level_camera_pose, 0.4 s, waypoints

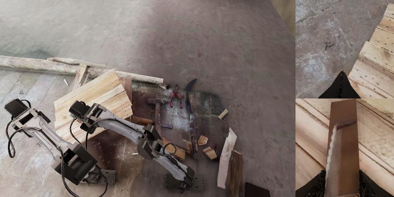R -279 830 387, -31 91 27, 44 -11 89, 40. L -505 762 345, -40 87 29, 62 2 79, 0. Camera 977, 2 83 55, 100 -2 0
R430708347469591527544489589040 L374690336460587529562502579000

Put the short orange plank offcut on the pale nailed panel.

R429707348468590529545487588000 L373687337458585533562501579000
